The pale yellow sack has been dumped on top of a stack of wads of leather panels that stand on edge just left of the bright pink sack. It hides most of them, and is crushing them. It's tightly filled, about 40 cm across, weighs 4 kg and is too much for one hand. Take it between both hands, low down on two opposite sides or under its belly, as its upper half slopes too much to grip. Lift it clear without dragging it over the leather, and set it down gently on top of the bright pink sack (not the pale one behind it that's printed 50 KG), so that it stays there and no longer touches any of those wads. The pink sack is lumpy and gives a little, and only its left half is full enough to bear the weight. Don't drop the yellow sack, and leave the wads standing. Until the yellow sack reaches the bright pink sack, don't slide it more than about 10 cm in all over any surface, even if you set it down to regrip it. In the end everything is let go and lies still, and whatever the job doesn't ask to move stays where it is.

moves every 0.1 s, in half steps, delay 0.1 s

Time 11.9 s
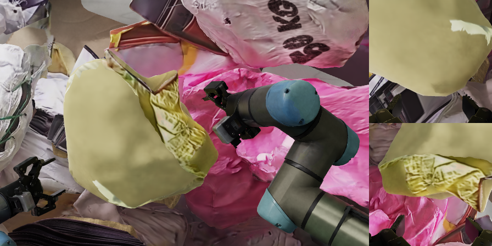C585 R517730278465594506439473575088 L411768240555575538526528408087

L488500501
L496500500
L490500502
L496502500
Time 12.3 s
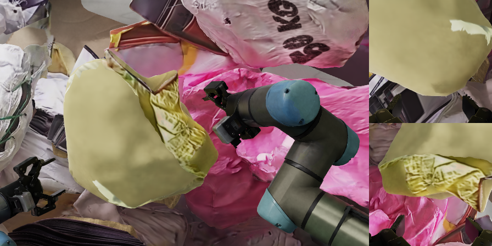C585 R517730278465594506439473575088 L411768240555575538526528408087

L490500502
L496502500
L490500502
L496502500
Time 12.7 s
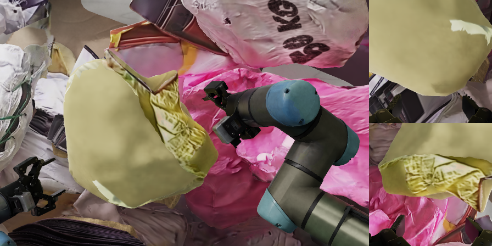C585 R517730278465594506439473575088 L411768240554575538526528408087

L490500502
L496502500
L490502502
L496502500
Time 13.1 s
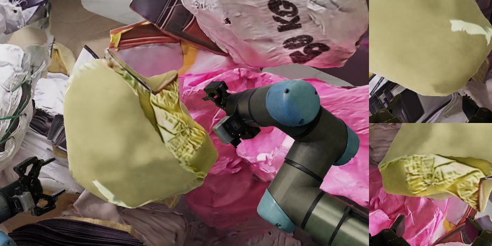C585 R517730278465594506439473575088 L411768240554575538526528408087

L490502502
L496500500
L490500502
L496500500
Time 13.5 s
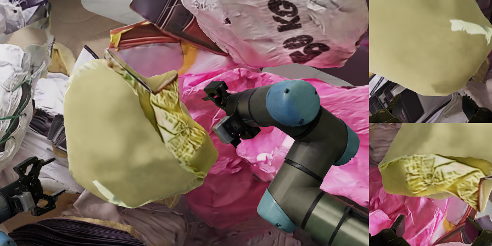C585 R517730278465594506439473575088 L411768240554575538526528408087

L487500503
L490500502
L496502500
L488502501
